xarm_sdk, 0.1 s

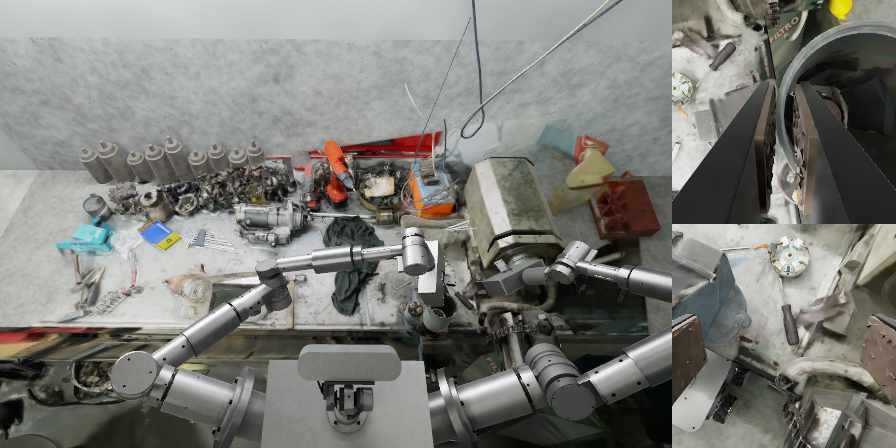R 379 -457 267, 39 19 -90, 44 -90 0, 78. L 297 -281 344, -7 -42 -90, -98 18 0, 7. Camera -159 18 1373, 56 0 -83, 0 -100 0
right.set_servo_cartesian([379.2, -457.2, 267.2, 179.9, -25.7, 26.4])
right.set_gripper_position(850)
left.set_servo_cartesian([297.1, -280.7, 343.8, -179.8, -25.5, -100.4])
left.set_gripper_position(80)

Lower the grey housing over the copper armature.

right.set_servo_cartesian([379.1, -457.1, 267.1, 179.9, -25.7, 26.3])
left.set_servo_cartesian([298.4, -279.9, 324.2, -179.7, -25.5, -100.2])
left.set_gripper_position(0)
